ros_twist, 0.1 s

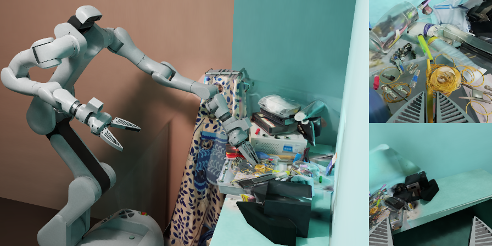R 344 -265 301, 92 1 -38, -10 -96 -28, 119. L 775 161 81, 64 -17 -75, -26 -97 0, 15. Camera 1074 -1599 916, -33 88 -34, 94 35 0

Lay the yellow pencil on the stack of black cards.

right_twist: {linear: {x: 0.000, y: 0.000, z: 0.000}, angular: {x: 0.00, y: 0.00, z: 0.00}}
right_gripper: {position: 0.119}
left_twist: {linear: {x: 0.000, y: 0.002, z: -0.019}, angular: {x: 0.00, y: 0.00, z: 0.00}}
left_gripper: {position: 0.016}
